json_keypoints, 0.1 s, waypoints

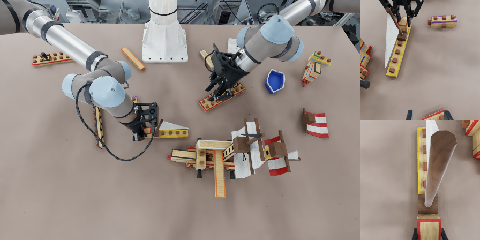R 550 -98 44, 0 17 -98, 100 -1 0, 32. L 436 177 146, 8 -44 -89, -99 -16 -1, 48. Camera 803 7 704, -42 7 -91, 6 100 5
{"right": {"points": [549.5, -118.6, 162.2, 524.2, -97.4, 43.9, 575.9, -98.0, 44.1]}, "left": {"points": [426.7, 230.5, 252.9, 402.7, 171.7, 145.6, 469.4, 182.4, 146.0]}}

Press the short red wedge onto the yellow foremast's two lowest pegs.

{"right": {"points": [549.3, -118.2, 158.9, 539.8, -97.2, 40.7, 559.8, -97.5, 40.8]}, "left": {"points": [426.9, 230.4, 253.7, 402.6, 171.8, 146.4, 469.1, 182.1, 146.9]}}
